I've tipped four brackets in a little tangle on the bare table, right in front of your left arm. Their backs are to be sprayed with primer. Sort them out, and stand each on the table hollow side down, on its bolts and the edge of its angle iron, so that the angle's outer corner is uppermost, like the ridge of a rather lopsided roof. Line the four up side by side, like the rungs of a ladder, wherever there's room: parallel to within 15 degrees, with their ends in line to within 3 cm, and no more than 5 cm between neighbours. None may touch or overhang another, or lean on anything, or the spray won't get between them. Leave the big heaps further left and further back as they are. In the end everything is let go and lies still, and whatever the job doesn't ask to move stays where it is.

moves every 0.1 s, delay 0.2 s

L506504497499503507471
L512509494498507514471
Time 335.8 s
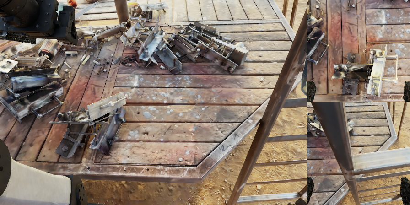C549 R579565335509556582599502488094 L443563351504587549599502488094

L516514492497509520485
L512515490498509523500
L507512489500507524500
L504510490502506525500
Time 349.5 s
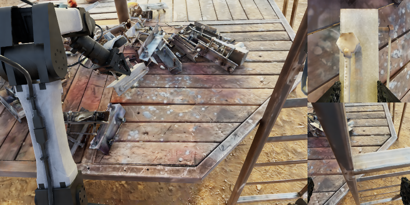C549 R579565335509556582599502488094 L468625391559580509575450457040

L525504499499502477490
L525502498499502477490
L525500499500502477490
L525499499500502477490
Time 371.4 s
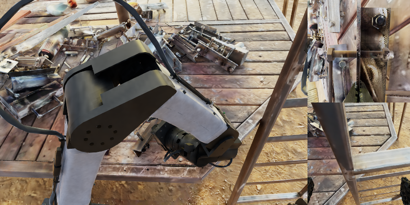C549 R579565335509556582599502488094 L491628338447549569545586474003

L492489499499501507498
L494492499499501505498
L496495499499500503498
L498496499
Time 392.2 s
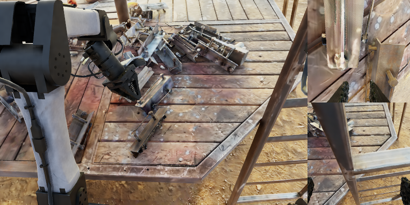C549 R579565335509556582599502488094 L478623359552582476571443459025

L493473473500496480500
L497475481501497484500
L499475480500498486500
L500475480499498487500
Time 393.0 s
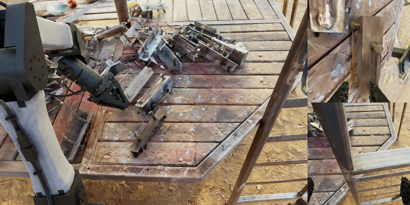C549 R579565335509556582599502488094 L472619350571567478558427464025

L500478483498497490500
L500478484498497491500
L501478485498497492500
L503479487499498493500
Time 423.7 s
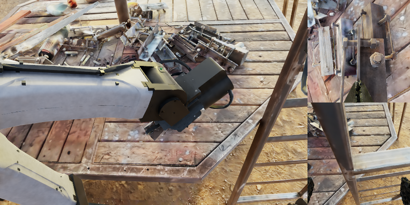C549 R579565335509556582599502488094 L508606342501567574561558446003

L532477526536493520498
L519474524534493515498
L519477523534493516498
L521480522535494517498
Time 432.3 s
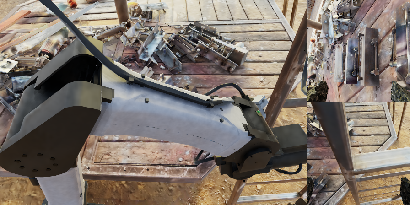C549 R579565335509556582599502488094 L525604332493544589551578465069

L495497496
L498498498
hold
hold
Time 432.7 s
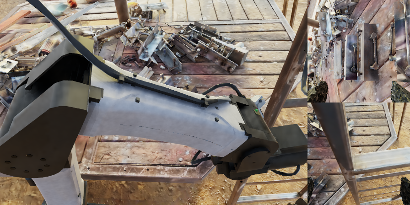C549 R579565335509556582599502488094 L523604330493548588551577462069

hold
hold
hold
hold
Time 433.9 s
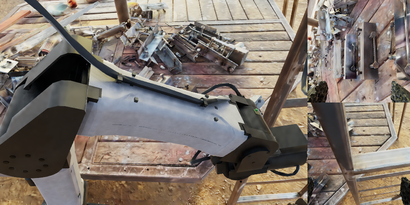C549 R579565335509556582599502488094 L523604330492548587551577462069

done
